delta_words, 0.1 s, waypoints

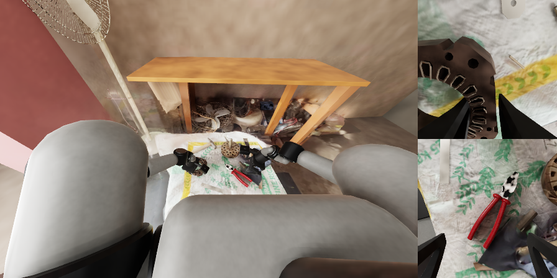R 212 552 337, -40 91 11, 26 0 97, 89. L -100 669 363, -2 100 -4, -43 -4 -90, 30. Base. Camera 717, 1 72 69, 100 -1 0

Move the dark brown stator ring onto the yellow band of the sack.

R right 0 tipaway 0 L left 23 up 1 near 1 tipaway 1 cw 1 close 30 B500500500
